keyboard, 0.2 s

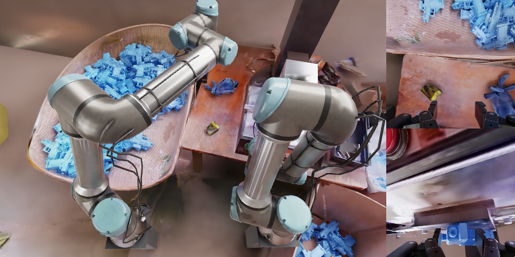R 383 861 591, 54 46 70, -78 -4 62, 52. L 35 701 729, 1 100 0, 14 0 99, 57. Camera 1461, -2 84 54, 100 3 0

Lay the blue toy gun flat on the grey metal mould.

R> a19 r14 s17 k2 e1 j1 x1
